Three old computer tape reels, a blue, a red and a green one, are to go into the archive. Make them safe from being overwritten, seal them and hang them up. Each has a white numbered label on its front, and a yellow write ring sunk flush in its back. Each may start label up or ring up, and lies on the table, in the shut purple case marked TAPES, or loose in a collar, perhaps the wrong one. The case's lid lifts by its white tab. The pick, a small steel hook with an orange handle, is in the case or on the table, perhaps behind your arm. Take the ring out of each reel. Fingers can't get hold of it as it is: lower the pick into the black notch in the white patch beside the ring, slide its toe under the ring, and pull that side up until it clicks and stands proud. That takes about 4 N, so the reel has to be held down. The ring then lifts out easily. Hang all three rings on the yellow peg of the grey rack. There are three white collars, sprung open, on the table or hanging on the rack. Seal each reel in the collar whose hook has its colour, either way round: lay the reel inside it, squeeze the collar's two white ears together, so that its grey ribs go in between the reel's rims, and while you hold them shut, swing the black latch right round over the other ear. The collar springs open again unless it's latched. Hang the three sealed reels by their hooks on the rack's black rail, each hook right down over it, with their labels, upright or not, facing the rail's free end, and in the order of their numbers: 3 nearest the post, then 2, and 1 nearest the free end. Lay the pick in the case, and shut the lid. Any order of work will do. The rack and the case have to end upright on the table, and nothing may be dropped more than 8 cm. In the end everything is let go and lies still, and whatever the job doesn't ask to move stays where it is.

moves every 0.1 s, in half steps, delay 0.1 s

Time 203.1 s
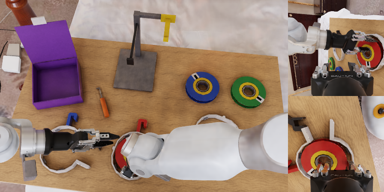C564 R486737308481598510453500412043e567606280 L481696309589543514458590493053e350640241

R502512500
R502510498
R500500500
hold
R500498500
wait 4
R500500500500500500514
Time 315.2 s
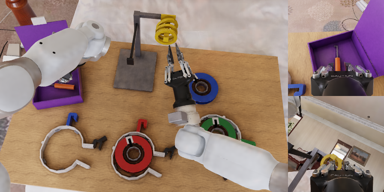C564 R521689382483468593588452500022e597656266 L421726377448585506510498600031e428614305

L494428521510494488500
L498432523513494481500
L494436525514492479500
L493438526514492479500
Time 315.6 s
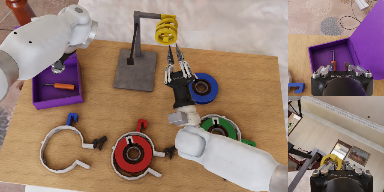C564 R521690381483468593588452500022e598657265 L419715381455589510506492599030e422607302

L495440527514494479523
L493436530514494479523e463468474
L493436530515492481516e469472475
L486436533513492483505
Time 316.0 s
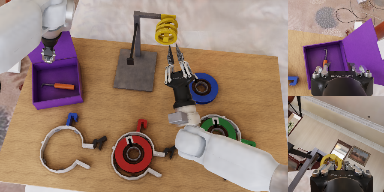C564 R521690381483468593588452500022e598657265 L417701387470594518497480598051e411600296

L486438535513492481500
L489432539515492481500
L494456523510496488500
L493460528508496490500
